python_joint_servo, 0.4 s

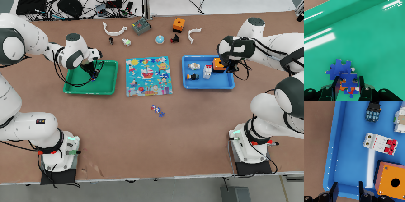R joints -36 -24 52 -157 30 137 -107, 370 -449 152, 0 0 -100, 99 14 0, 36. L joints 0 19 -16 -142 16 159 -3, 447 387 26, -1 0 -100, -45 -89 0, 35. Camera -233 9 1076, 41 0 -91, -4 -100 -1
right.servo_j([-0.636, -0.420, 0.909, -2.742, 0.518, 2.398, -1.869])
right.gripper.move(0.036)
left.servo_j([0.006, 0.327, -0.283, -2.476, 0.282, 2.768, -0.056])
left.gripper.move(0.035)

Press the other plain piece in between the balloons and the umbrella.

left.servo_j([-0.008, 0.346, -0.265, -2.475, 0.300, 2.792, -0.063])
left.gripper.move(0.034)
